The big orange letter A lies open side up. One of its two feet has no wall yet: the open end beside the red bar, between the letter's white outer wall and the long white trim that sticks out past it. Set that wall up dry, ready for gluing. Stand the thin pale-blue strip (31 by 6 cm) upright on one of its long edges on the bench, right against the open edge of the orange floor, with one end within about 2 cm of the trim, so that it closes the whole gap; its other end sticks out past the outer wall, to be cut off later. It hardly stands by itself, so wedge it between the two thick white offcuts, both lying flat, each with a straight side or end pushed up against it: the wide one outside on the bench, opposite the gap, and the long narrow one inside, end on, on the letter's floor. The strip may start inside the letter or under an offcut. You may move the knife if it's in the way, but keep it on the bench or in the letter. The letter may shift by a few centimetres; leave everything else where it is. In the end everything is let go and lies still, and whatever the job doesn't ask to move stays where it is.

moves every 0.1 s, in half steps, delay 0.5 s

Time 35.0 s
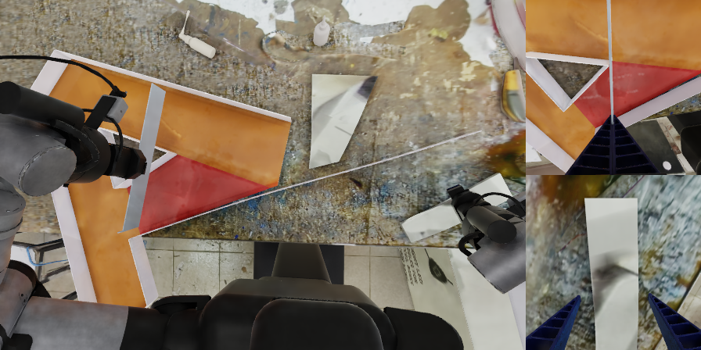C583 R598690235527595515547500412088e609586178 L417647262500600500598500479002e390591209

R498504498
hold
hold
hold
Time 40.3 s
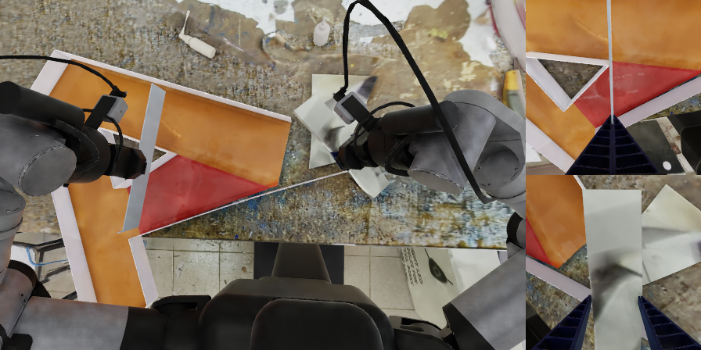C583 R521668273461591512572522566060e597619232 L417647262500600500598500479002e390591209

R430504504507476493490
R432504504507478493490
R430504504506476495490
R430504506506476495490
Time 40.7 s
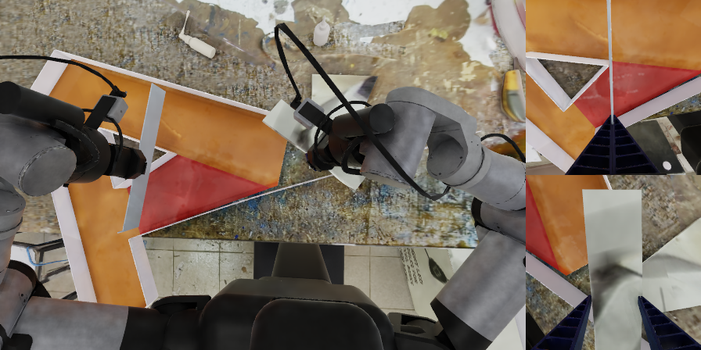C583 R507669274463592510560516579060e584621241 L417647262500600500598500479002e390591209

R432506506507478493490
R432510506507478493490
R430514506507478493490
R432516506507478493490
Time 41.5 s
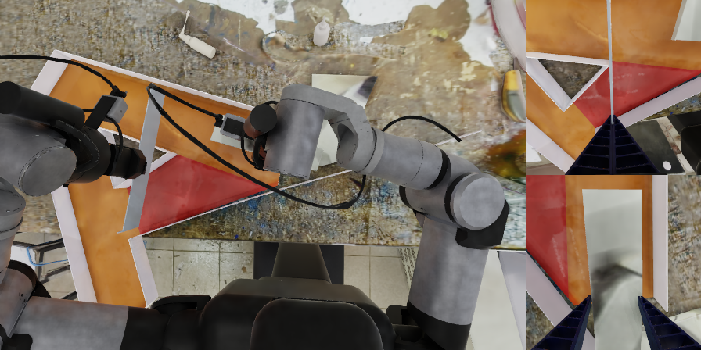C583 R478673275469595506529503596060e554619248 L417647262500600500598500479002e390591209

R480526506
R486532505
R490534501
R492528503
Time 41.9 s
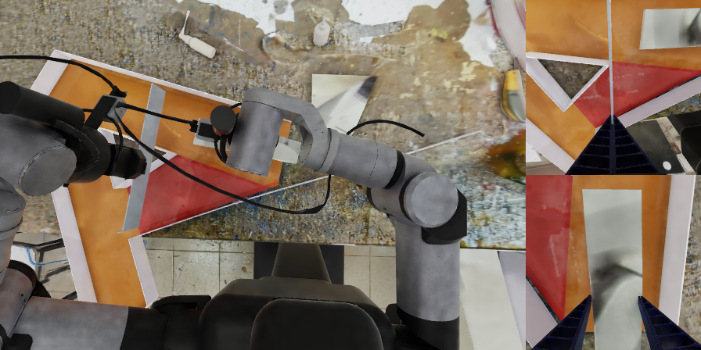C583 R465679277470595506522501598060e542621248 L417647262500600500598500479002e390591209

R492522503e494498499
R494518501e494494499
R496512504
R496510504
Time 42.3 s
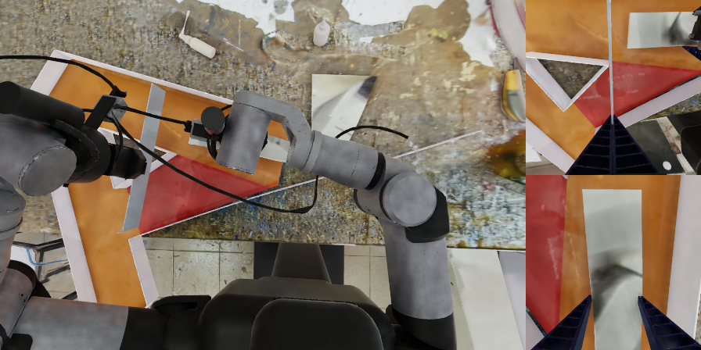C583 R461685278470595506522500598060e537624247 L417647262500600500598500479002e390591209

R494510501
R496512500
R496512500
R498508500
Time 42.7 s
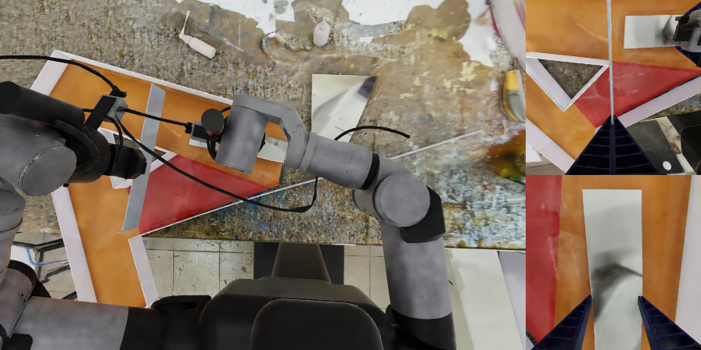C583 R460690278470595506522501598060e535625247 L417647262500600500598500479002e390591209

hold
hold
hold
R498500500500498500524
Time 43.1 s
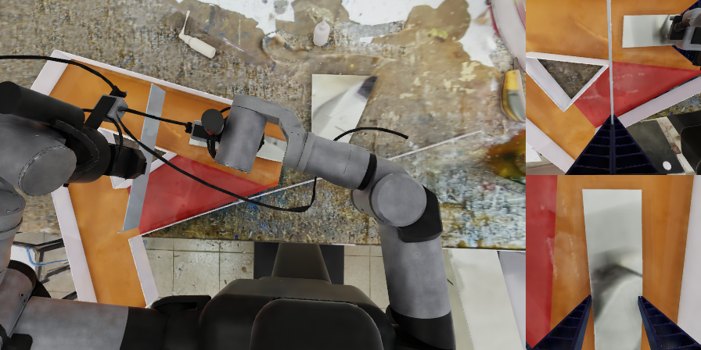C583 R459692278470595506522500598060e535625247 L417647262500600500598500479002e390591209

R500500500500498500524
R500500500500500500519
hold
hold
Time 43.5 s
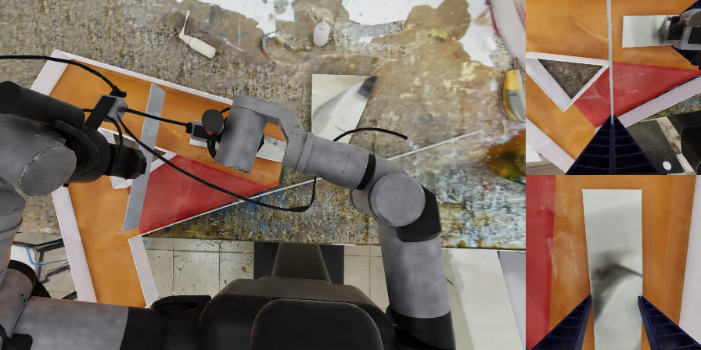C583 R459692278470595506522501598060e535626247 L417647262500600500598500479002e390591209

hold
hold
R510454499
R518408496
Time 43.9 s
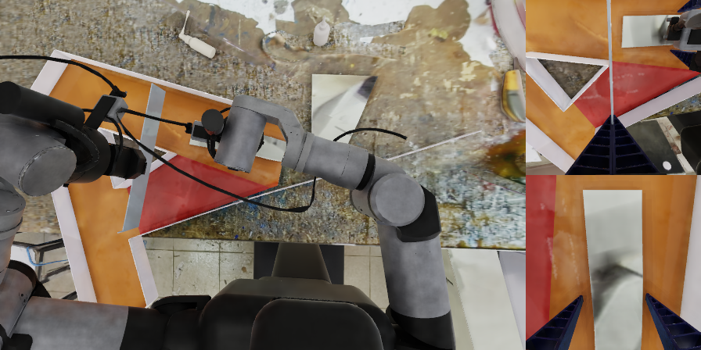C583 R459693278470595506521500598082e535625247 L417647262500600500598500479002e390591209

R530394497
R544404494500502500500
R542440498498518498500
R532470499496530496500
R536490495493534495500
R540494498493536495500
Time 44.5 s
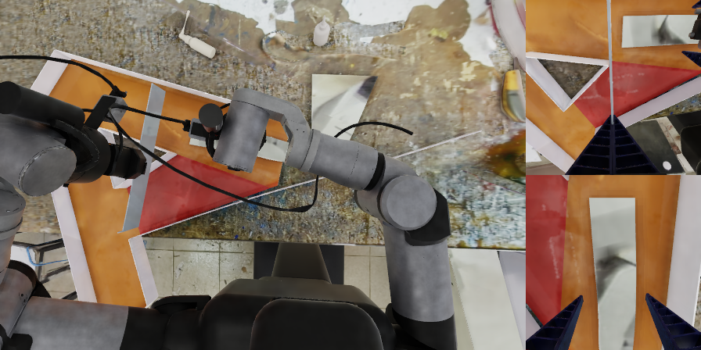C583 R462681278470595506522501598082e537620247 L417647262500600500598500479002e390591209

R546500498493534495500
R548504498493534495500
R550508496493534495500
R550508496494534497500
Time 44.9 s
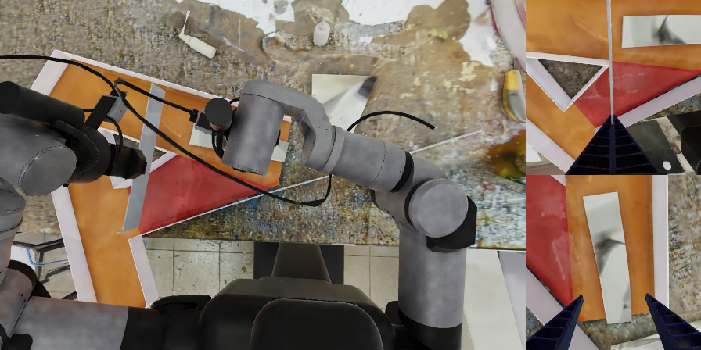C583 R470670277473596508537503593082e543614247 L417647262500600500598500479002e390591209

R550508496494534497500
R550508496493534495500e532482495
R548508496493534495500e530480493
R550504501495536494500
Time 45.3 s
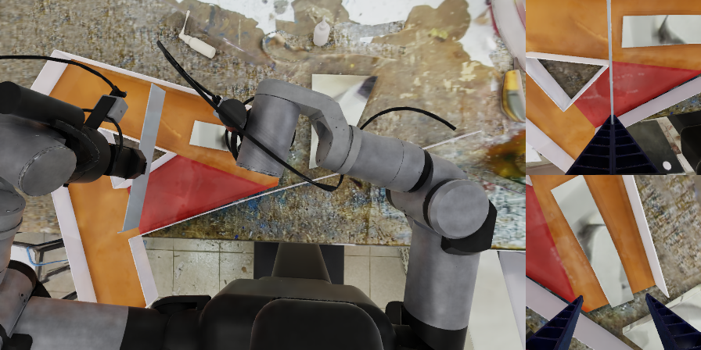C583 R479670277478597510561506579082e549613247 L417647262500600500598500479002e390591209

R548506498493536495500
R550508496491534495500
R554510495491534495500
R556510497493536495500
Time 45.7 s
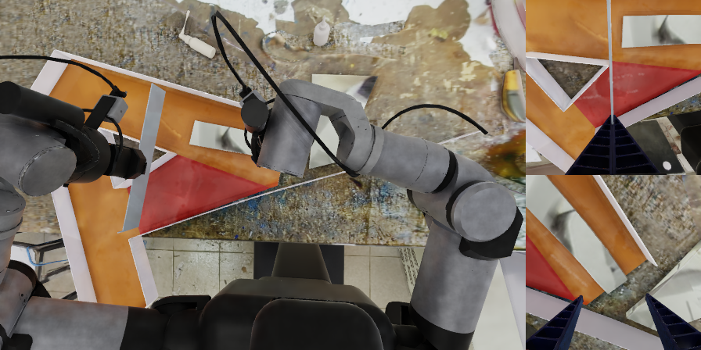C583 R489672276483598510580507560082e556611247 L417647262500600500598500479002e390591209

R554512497493536495500e533488491
R552514495493534495500e531488489
R544516500493534495500
R536520497494534497500
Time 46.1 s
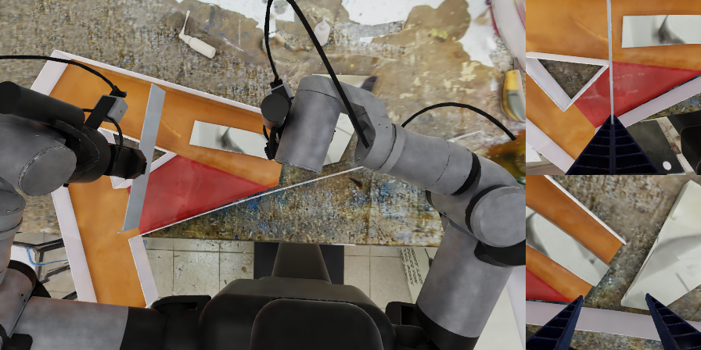C583 R499673276489599509593507536082e562610246 L417647262500600500598500479002e390591209

R532526497493536495500
R528526497493534495500
R516518499494520499500
R510516499496512500500
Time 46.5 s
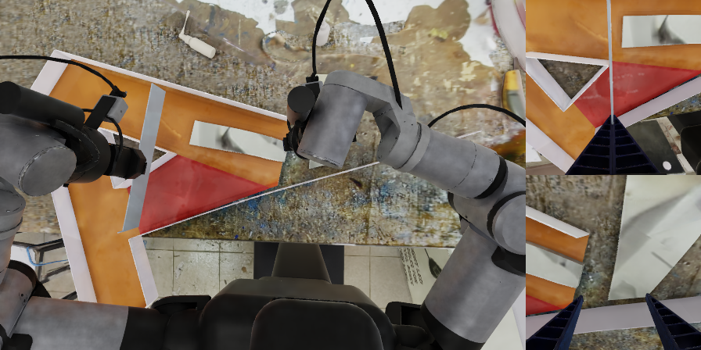C583 R509675275494600506599505513082e568608245 L417647262500600500598500479002e390591209

R508518499498510498500e504494498
R508520499498508498500e502494498
R508514501500506498500
R506512499500506498500
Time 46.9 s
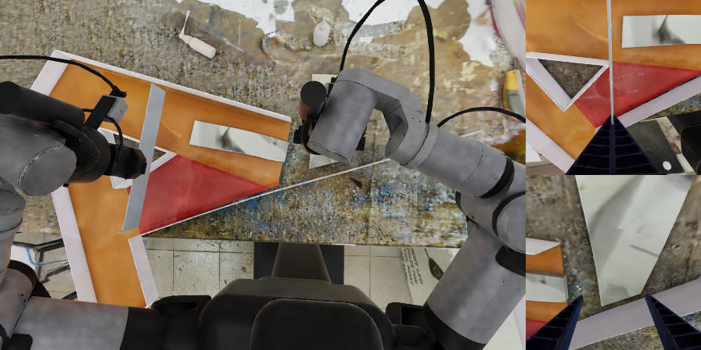C583 R515680275499600502599502486082e571610244 L417647262500600500598500479002e390591209

R506512499500506498500
R506514499498506500500
R506514499498506500500
R506508499
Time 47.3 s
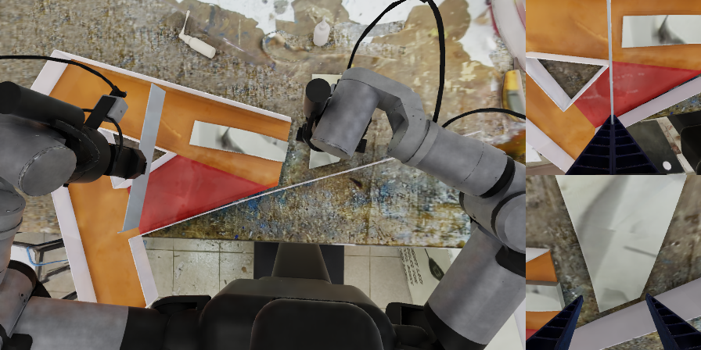C583 R517683275499600500598501480082e572610244 L417647262500600500598500479002e390591209

R502504502
hold
hold
hold
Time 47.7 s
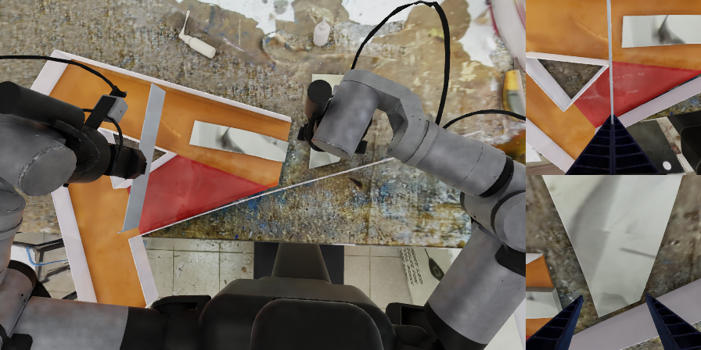C583 R518685274500600500597500475082e572611244 L417647262500600500598500479002e390591209

hold
R500506500500500500522
R500510500500500500522
R502512498500500498512
R500514498
R500514498
R500514498
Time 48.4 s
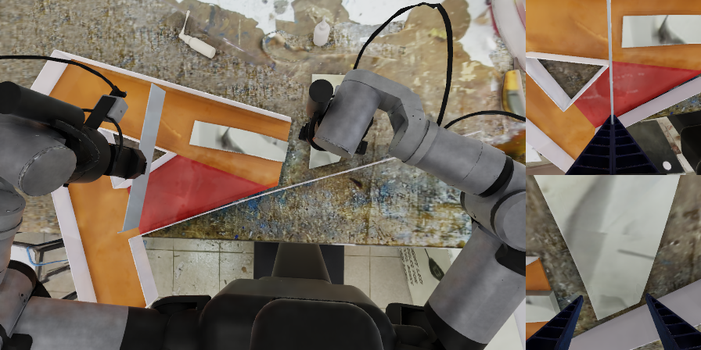C583 R518686275500600500597500474087e573611244 L417647262500600500598500479002e390591209

R500512498
R500512498
R500512498
R500514498
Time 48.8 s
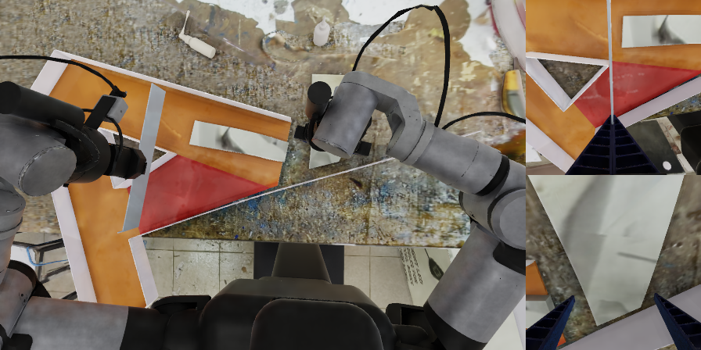C583 R518689275500600500597500474103e572612244 L417647262500600500598500479002e390591209

R500514498
R500512498
R500506498
hold
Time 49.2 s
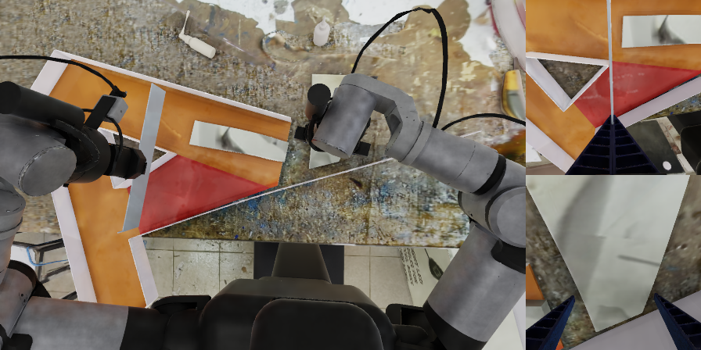C583 R518691275500600500597500474103e573613245 L417647262500600500598500479002e390591209

hold
hold
R500502498500498500460
R500502500500498500460
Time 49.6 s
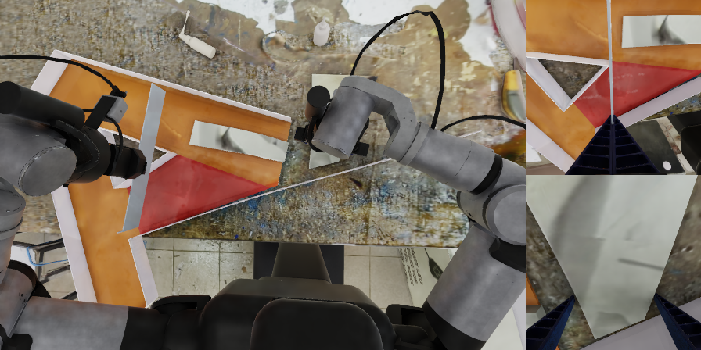C583 R518693275500600500597499474103e573614245 L417647262500600500598500479002e390591209

R500500500500500500460
R500500500500500500460
R500500500500500500460
R485500489500508500490
R470500481500514500490
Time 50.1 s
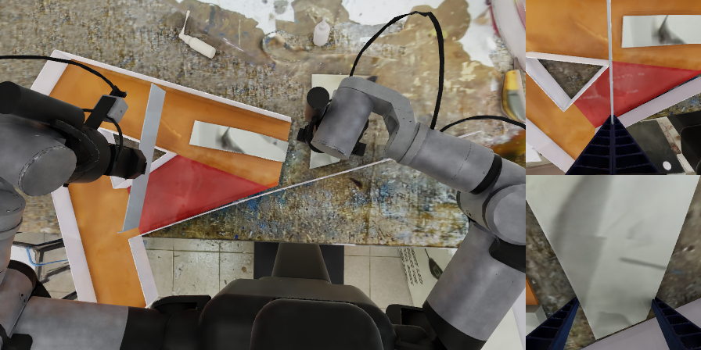C583 R518694274500600500597500474090e573614245 L417647262500600500598500479002e390591209

R468500477500512500490
R481500486500506502490
R485500489500504502490
R481500488500508500490
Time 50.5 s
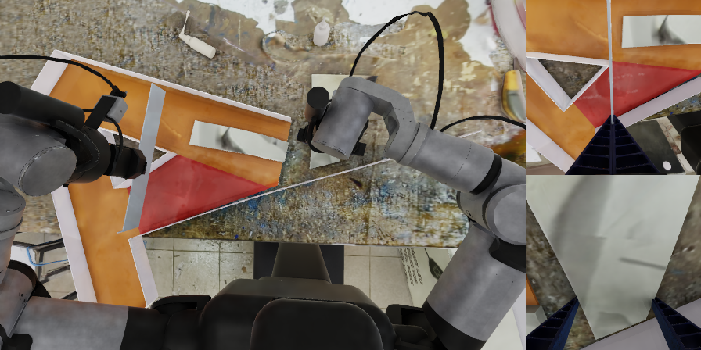C583 R518694274500600500596500473090e572614245 L417647262500600500598500479002e390591209

R481500488500506500490
R485498489500504500490
R487498491500504500490
R487498491500504500490
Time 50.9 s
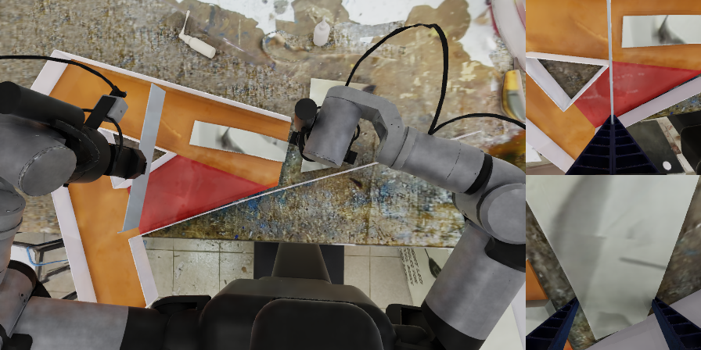C583 R513694271500600500594500465090e570614245 L417647262500600500598500479002e390591209

R487498491500504502490
R487498491500504502490
R491498495
R494498499
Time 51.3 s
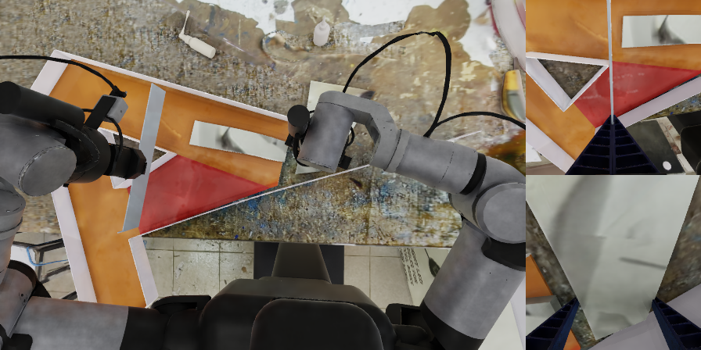C583 R510694269501600500592499461090e569614246 L417647262500600500598500479002e390591209

R496498498
R496498498
hold
hold
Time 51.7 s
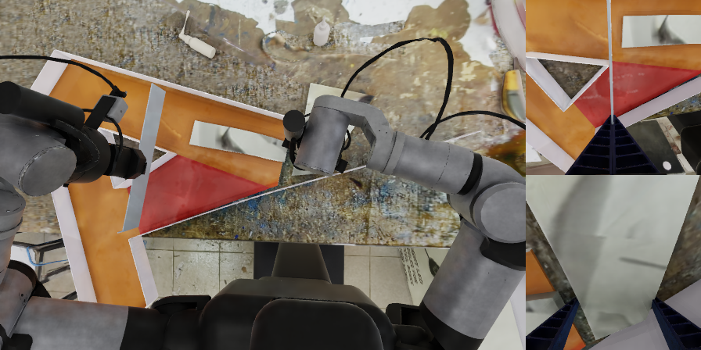C583 R509694268500600500591500458090e568614246 L417647262500600500598500479002e390591209

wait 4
R500500502500500500514
R500500502500500500512
R500500502500500500510
hold
hold
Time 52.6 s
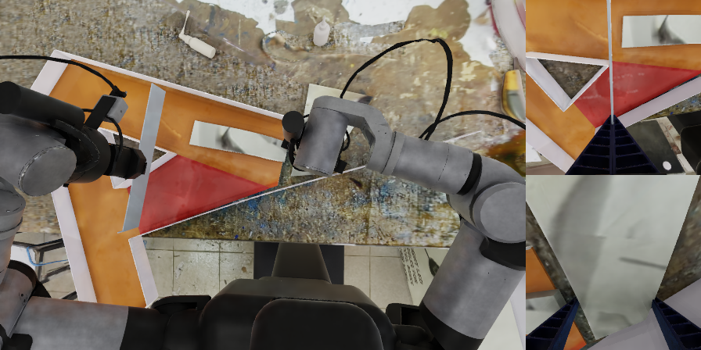C583 R508694268500600500591500458090e568613246 L417647262500600500598500479002e390591209

hold
R500470504 L521504506
R501440506 L541510510
R499426512 L549514512
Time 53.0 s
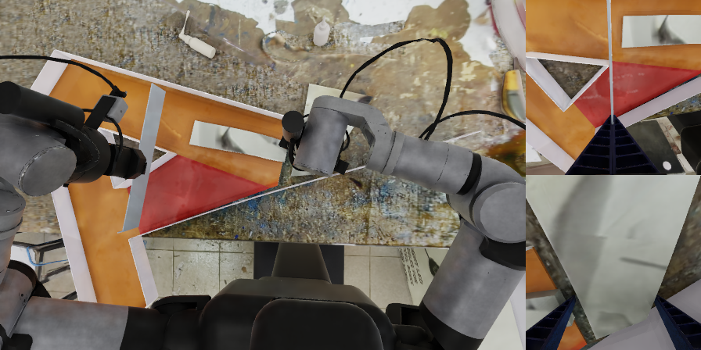C583 R508694268500600500591500458101e568613246 L417647262500600500598500479002e391591209

R503458510 L529508507
R507458515 L531508507
R516444517 L545510512
R512436523502504500500 L549512514e534478521
R516462519500518502500 L554514515e540476524
R518482518498530504500 L558514519498500502498
